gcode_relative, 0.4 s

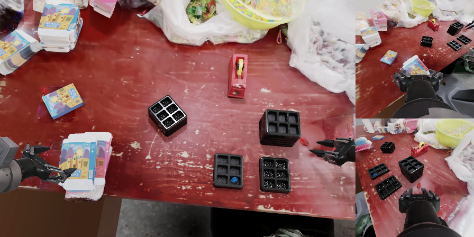R 514 -405 48, 41 49 -77, 76 -65 0, 37. L 362 351 166, 50 -28 -82, -50 -86 -1, 102. Camera 101 5 1010, 44 4 -90, 10 -100 0

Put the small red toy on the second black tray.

T1 G91 G1 X6.6 Y-6.2 Z-0.6 A0.4 B-0.1 C1.7 S38.1
T2 G91 G1 X0.0 Y0.0 Z0.0 A0.0 B0.0 C0.0 S101.8
